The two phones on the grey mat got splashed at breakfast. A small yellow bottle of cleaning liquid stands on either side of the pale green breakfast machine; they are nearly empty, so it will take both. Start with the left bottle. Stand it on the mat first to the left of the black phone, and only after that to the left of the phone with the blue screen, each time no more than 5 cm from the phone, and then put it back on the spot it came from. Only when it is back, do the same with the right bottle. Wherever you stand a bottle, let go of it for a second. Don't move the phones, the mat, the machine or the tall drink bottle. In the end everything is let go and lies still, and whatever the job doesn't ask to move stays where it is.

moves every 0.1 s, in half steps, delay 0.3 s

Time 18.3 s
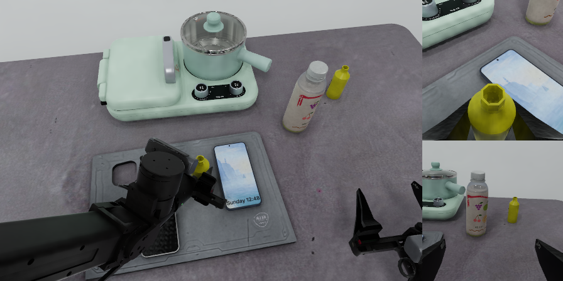C555 R566612305488507599599495512088 L492636329541553574587501451036

L442466526502492500490
L435482529502490500490
L435486529502490498490
L435490529502488498490
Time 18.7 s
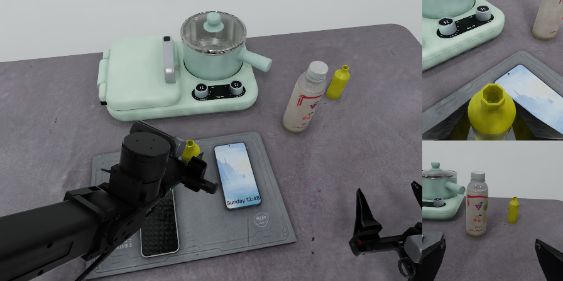C555 R566612305488507599599495512088 L486627332539553575589500454036

L435492529502488498490
L436492527502486500490
L435492529502486500490
L435492529502486500490
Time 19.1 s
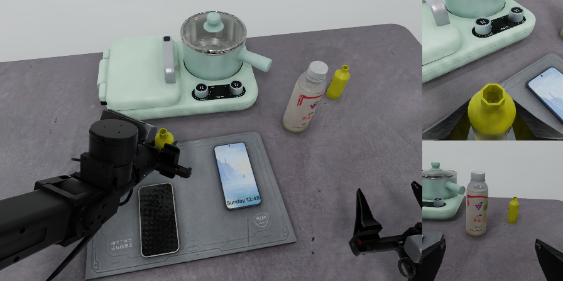C555 R566612305488507599599495512088 L473626338533553578592500461036

L433490531502484498490
L435492531502484498490
L435494531502484498490
L435494531502484498490
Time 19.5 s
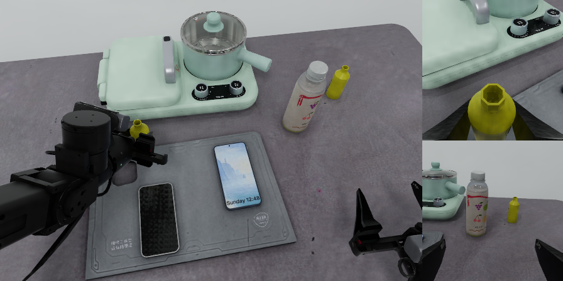C555 R566612305488507599599495512088 L460625343525553581595501470036

L435494531502482498490
L435492531502482498490
L433492531502482500490
L431494531502480500490
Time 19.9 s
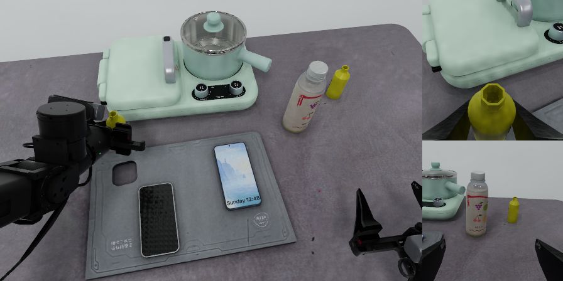C555 R566612305488507599599495512088 L448626349517553583598501480036

L429494530502480500490
L431494531502480498490
L429494530502482498490
L431494529502482500490
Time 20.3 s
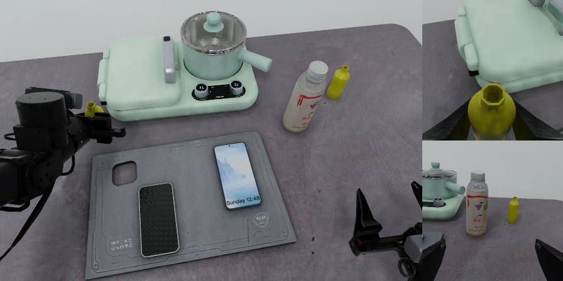C555 R566612305488507599599495512088 L435625354507553585600501491036

L431496529500482500490
L431496531500482500490
L429496530502484500490
L429496528502484500490
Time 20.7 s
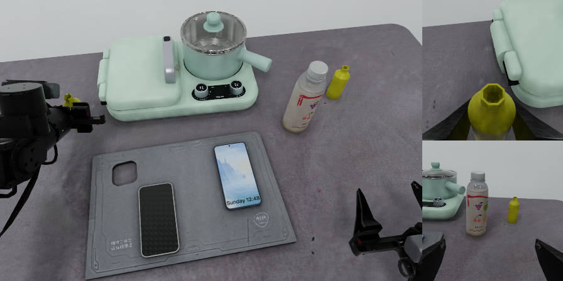C555 R566612305488507599599495512088 L422626360498553585600501501036

L431494529502486498490
L431500529502486498490
L432508527500488500490
L446526523500490500490
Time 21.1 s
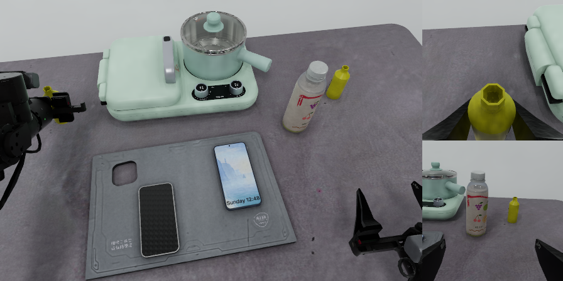C555 R566612305488507599599495512088 L410626365490553584599501511036

L461532519500494498490
L474526514
L482518510
L491514509506498501490
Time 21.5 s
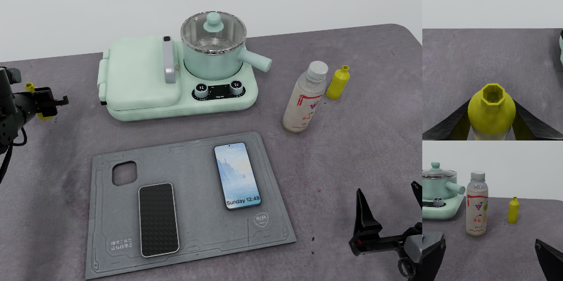C555 R566612305488507599599495512088 L398630370484554583598501518036

L495516507
L495518503
L495514503
L495508503
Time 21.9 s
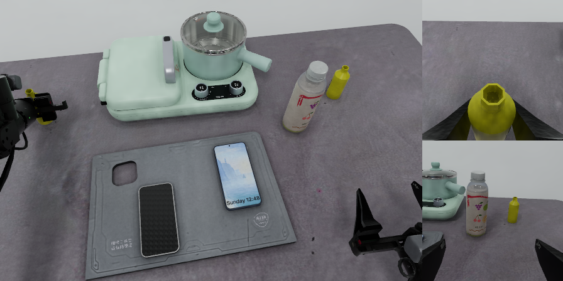C555 R566612305488507599599495512088 L395635371484553583598500519036

L496508501
L496510501
L496512501
L496506501
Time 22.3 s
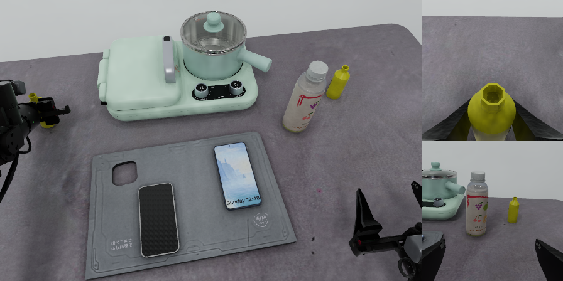C555 R566612305488507599599495512088 L395638371484553583598500519036

L496504499
L496504499
L496504499
L496504499
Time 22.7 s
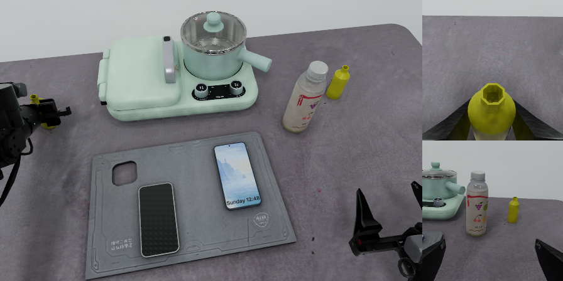C555 R566612305488507599599495512088 L395639372484552584598500519036

L496504499
L496504497
L496504497
L498504498
L498504498
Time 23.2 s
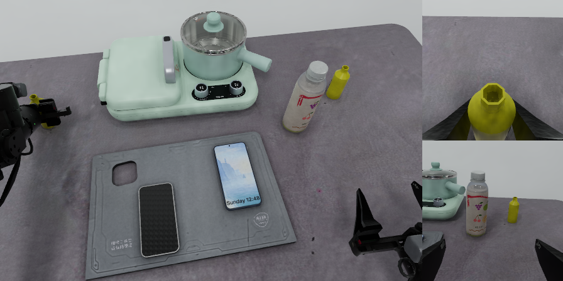C555 R566612305488507599599495512088 L395639372484552584598500519036

L498504498
L498504498
L498504498
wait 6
R504504517498498500481 L498502500500498500527
R509508536496496499481 L498502500500498500527
R511506552498492500489 L500502500500500500522
R511500562502488498500 L505488505
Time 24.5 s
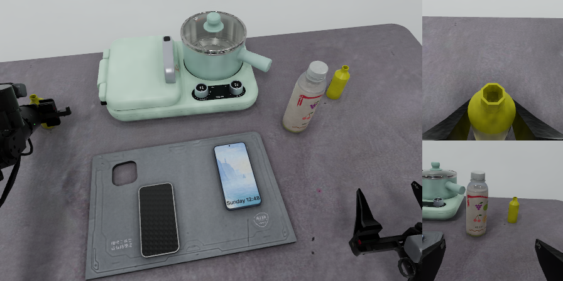C555 R566612305488508599599495512084 L395639372483552584598500519038

R511496566503486496500 L505486507
R510488568503484496500 L505486507
R512488570501482496500 L507480495
R512498568497482495500 L508472483
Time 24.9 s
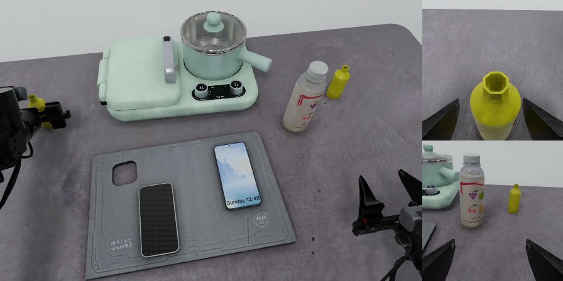C555 R569618315485517597599496516070 L394642371482554583598501521061

R513506566493482495500 L511464467
R513510566491482495500 L512462459
R513514566488482496500 L512460455
R513520564486482496500 L510460455
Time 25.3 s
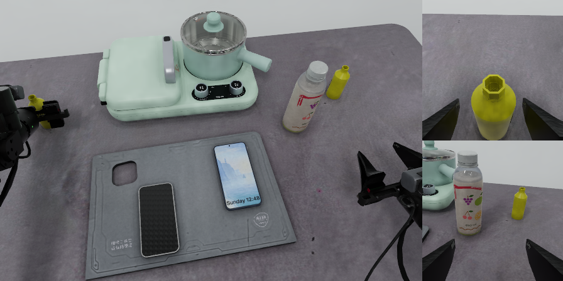C555 R572618329476521595596495526070 L395638369483552583598501520061

R513522563484482496500 L510466457
R513524563482482495500 L510470461
R513524563482482495500 L508482471
R516526561482482495500 L507490481
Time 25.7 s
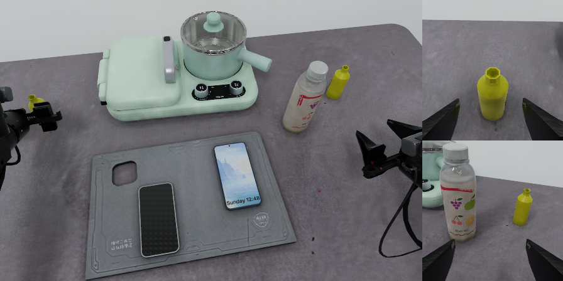C555 R575620342466528590593495537070 L396630360482551584598501520061

R516528561482482497500 L506498489
R514528559482482497500 L503500494
R514528559484484498500
R514528559484484498500
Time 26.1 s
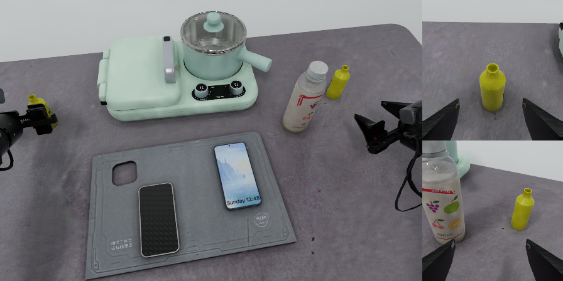C555 R578623356458537583588496547070 L397626356483551584598501520061

R514528557486486498500
R511526548488488500500
R507524535490490501500
R506520527490492501500
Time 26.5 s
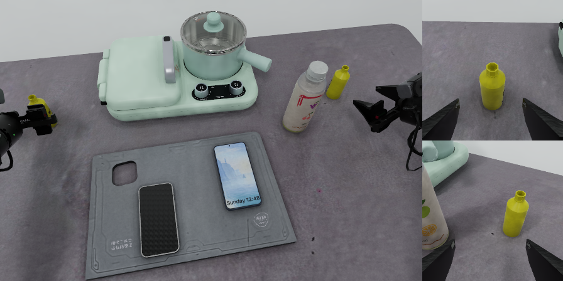C555 R582626369451545575583497555070 L397626355483552584598501520061

R505518523492494501500
R505518521494496501500
R504516517494496501500
R502514514496496501500
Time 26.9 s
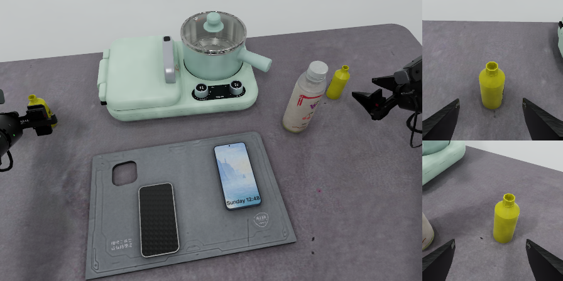C555 R584628377448549570580499560070 L398626355483552584598500520061

R501514510496496501500
R501514508495496503500
R501514510495498503500
R502514512
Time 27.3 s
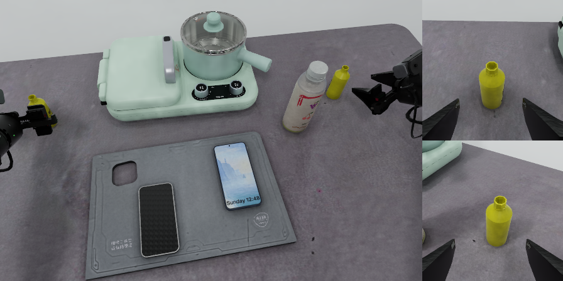C555 R585629380448550569579499561070 L398626355483552584598500520061

R501514508
R500512502
R498510500
R498510500
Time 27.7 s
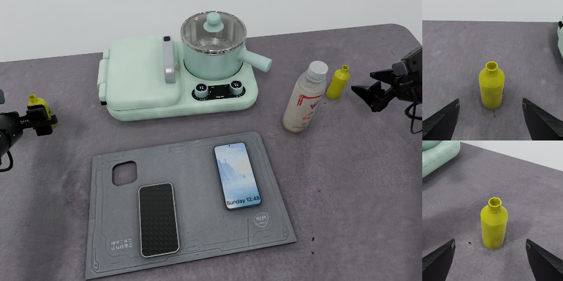C555 R585630382447550568579500562070 L398626355483552584598500520061

R498510500
R498510500
R498508498
R498504500
hold
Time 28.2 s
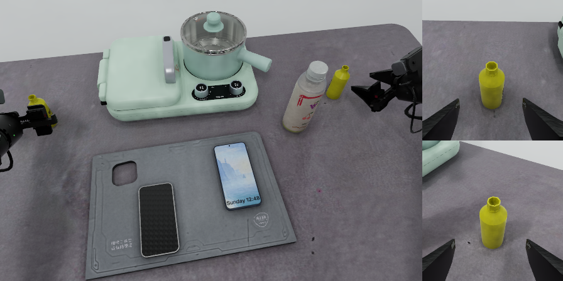C555 R585631383447551568579500562070 L398626355483552584598500520061

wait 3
R492508511
R484516524
R476526539
R473530549
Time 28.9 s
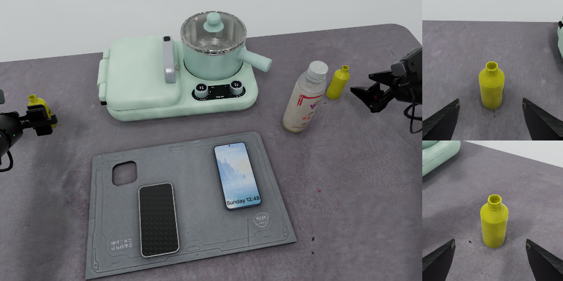C555 R585631383446551567579502562070 L398626355483552584598500520061

R475532549
R477528545
R485520532
R493512523
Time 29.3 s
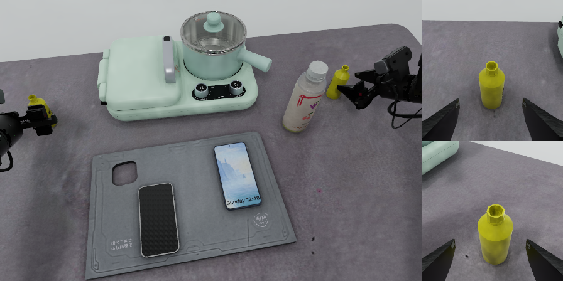C555 R579637390445551566578503563070 L398626355483552584598500520061

R500506514500502498460
R503502507500502498460
R504502503500502498460
R504504501500500498464
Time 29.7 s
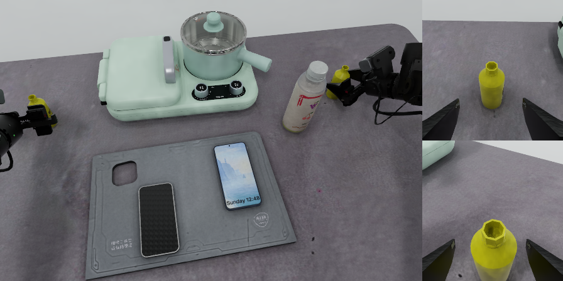C555 R576640395445551566578503563063 L398626355483552584598500520061

R504502501500502498465
R504502501500502498465
R504502501500500498465
R504480501
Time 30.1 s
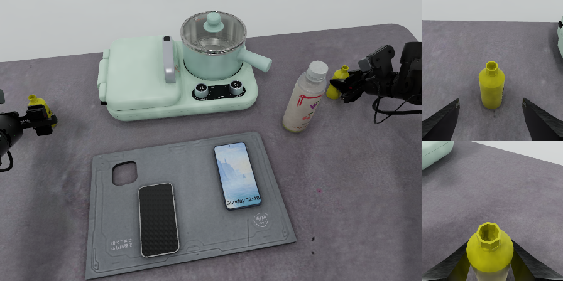C555 R576640396445551566578502563036 L398626355483552584598500520061

R504460501
R507430495
R512406490
R509430491
R503468494
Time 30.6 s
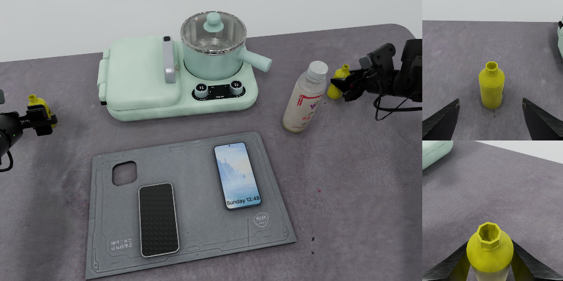C555 R576638395446553565578503562036 L398626355483552584598500520061

R496494497
R496494497
R496494499
R496494499
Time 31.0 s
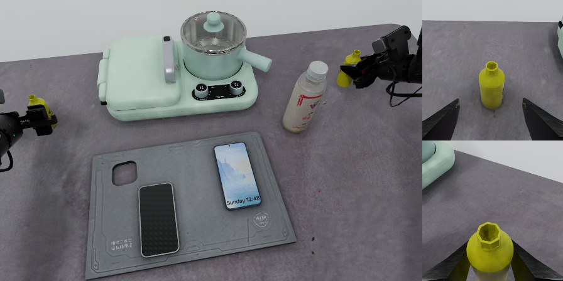C555 R578628395447552567579502562036 L398626355483552584598500520061

R498494500
R498496500
hold
hold
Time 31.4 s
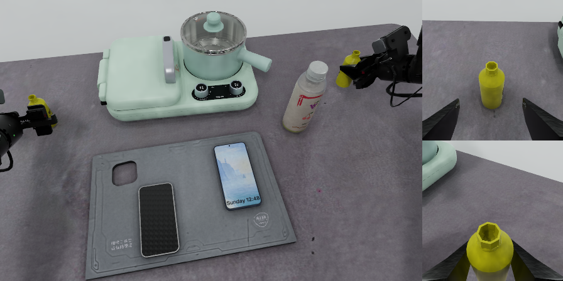C555 R578628394446552566578502562036 L398626355483552584598500520061

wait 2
R499498482
R497498463
R498496445
R501498436500498498490
R498498431502496498490
R494498428
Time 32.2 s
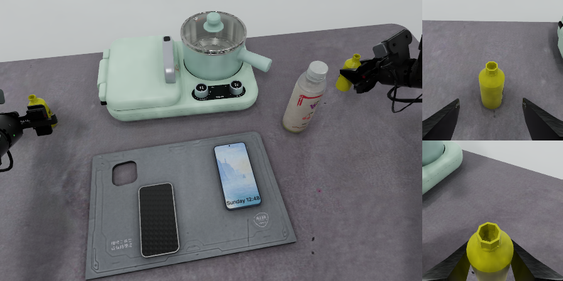C555 R577627389445552566578503563036 L398626355483552584598500520061

R488498430502496500490
R485498433
R479498434500496500490
R473500436500494500490
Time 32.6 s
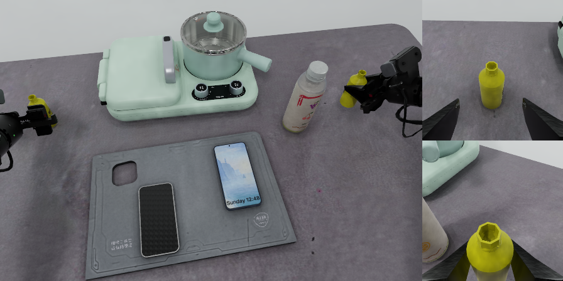C555 R576627375444552565577502564036 L398626355483552584598500520061

R464498438
R458500439500494500490
R453500445
R451500449500496500490
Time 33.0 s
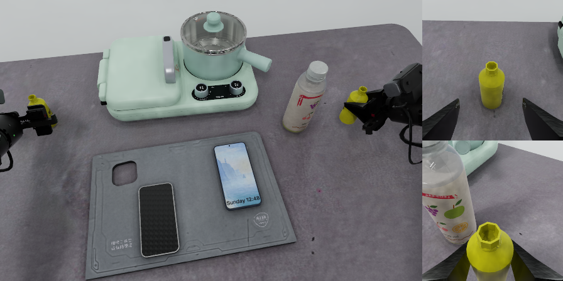C555 R571626362442551564575502566036 L398626355483552584598500520061

R448500456500496500490
R447502460
R443502463498498498490
R442502467
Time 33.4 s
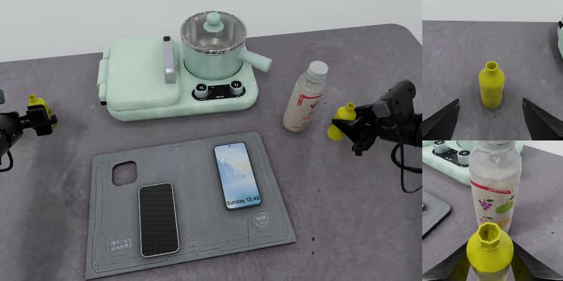C555 R561626351439551561571502570036 L398626355483552584598500520061

R441502471500498500490
R439502475
R439502477500498500490
R439500477
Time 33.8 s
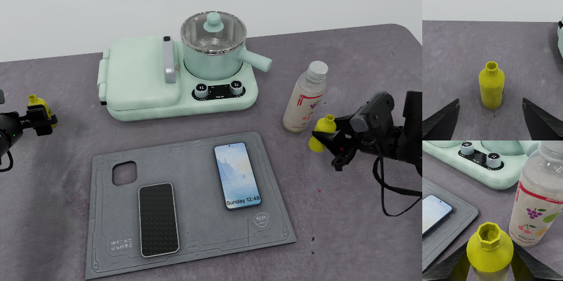C555 R549625343437551558568501573036 L398626355483552584598500520061

R439502477498500498490
R439500477498500498490
R441500477498500500490
R441502477500500500490
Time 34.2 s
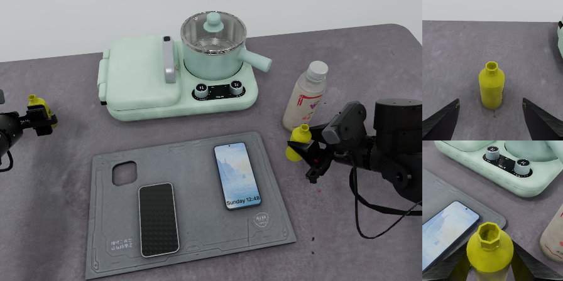C555 R536625338434551556565501576036 L398626355483552584598500520061

R441502477500500500490
R441500477500500500490
R439500477500500500490
R438500479500500500490
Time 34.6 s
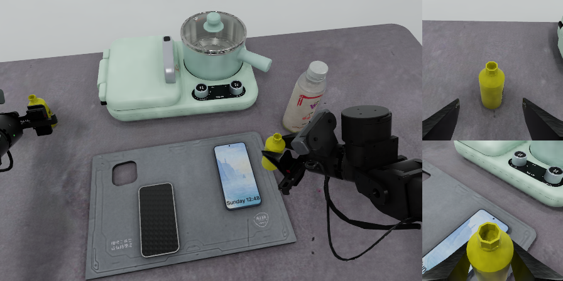C555 R523626332433551553562501578036 L398626355483552584598500520061

R440502479500500500490
R440500481500500498490
R438496483
R438496483502502500490
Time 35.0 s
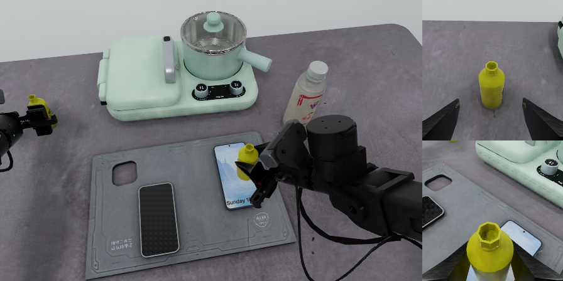C555 R510626326430552550559501581036 L398626355483552584598500520061

R438498483500500500490
R438496483
R438496483502500500490
R438498481
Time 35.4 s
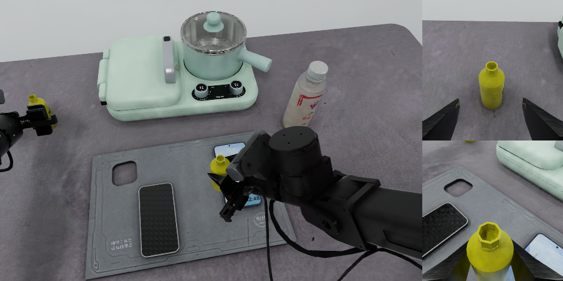C555 R497626321429552547556501583036 L398626355483552584598500520061

R436498483502502500490
R436496483500502502490
R438498483500502502490
R438498483500502500490
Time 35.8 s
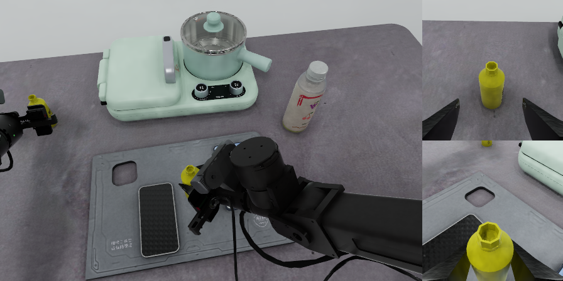C555 R484626316428552545553500585036 L398626355483552584598500520061

R438500483
R438500481500502500490
R438504481
R438506481500502498490
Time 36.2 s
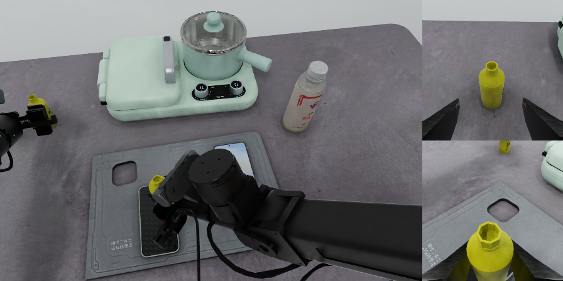C555 R470626310426552543550501586036 L398626355483552584598500520061

R444516484
R455524488
R468524495
R482522501
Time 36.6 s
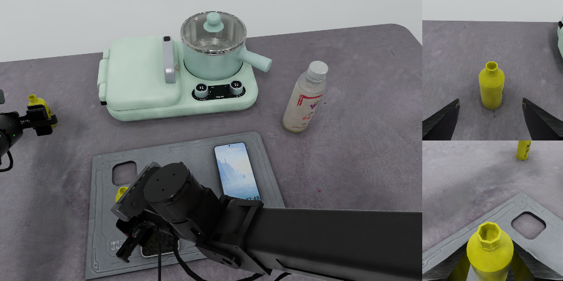C555 R457626305425552541548501588036 L398626355483552584598500520061

R489522507
R493524507
R495520505502504502490
R497516506
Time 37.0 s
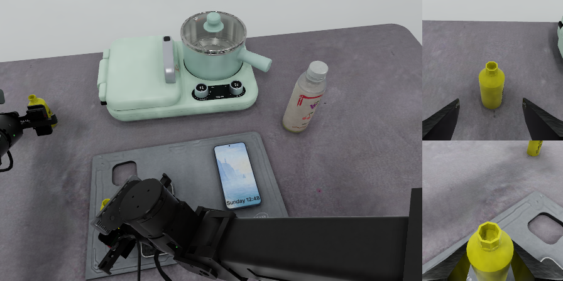C555 R451631303426553541548500588036 L398626355483552584598500520061

R499514504
R502518502
R501520504
R503522505
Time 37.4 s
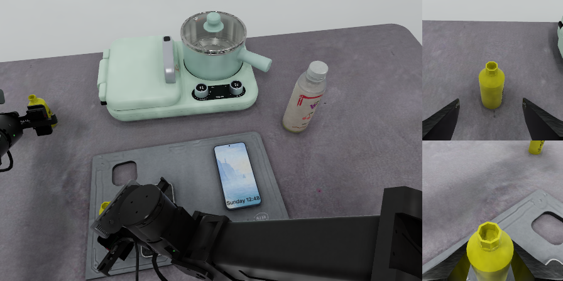C555 R450634303425552541548500588036 L398626355483552584598500520061

R503516505
R503510505
R503506505
R503506505500504498527
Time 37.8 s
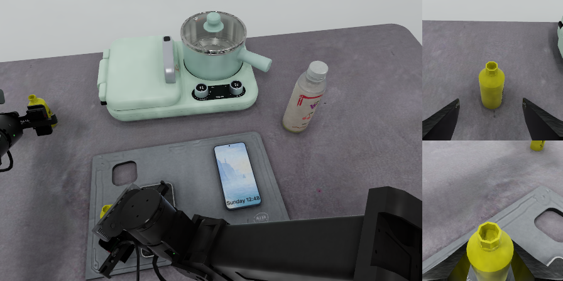C555 R450637303425552541548501588036 L398626355483552584598500520061

R505506505500504498527
R505506505500504498522
R503506505500504498505
R504506503
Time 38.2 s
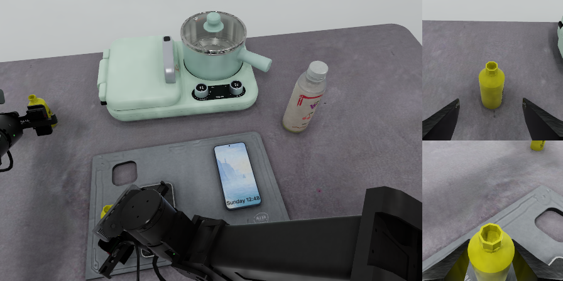C555 R450637303425552541548501588048 L398626355483552584598500520061

R502504500
hold
hold
hold
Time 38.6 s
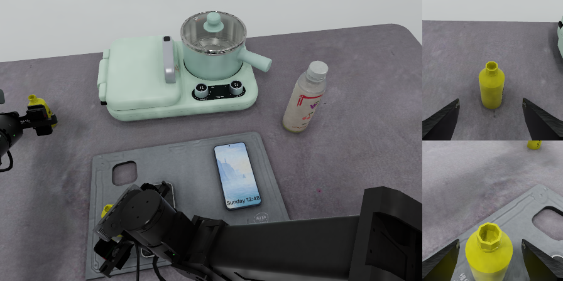C555 R450637303426552542550500587061 L398626355483552584598500520061

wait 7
R500502500500500500460
R500500500500500500460
R500500500500500500460
R500500502500500500465
R500498500500500500465
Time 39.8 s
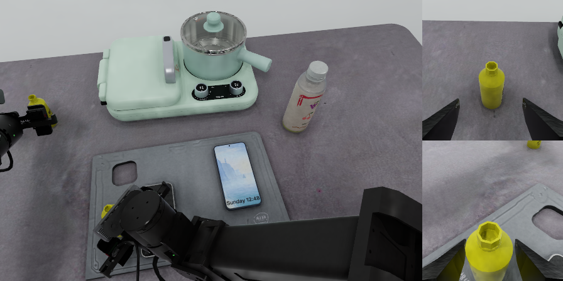C555 R450638303426552543550500587042 L398626355483552584598500520061

R500500500500500500465
R502482502
R502462502
R513444510
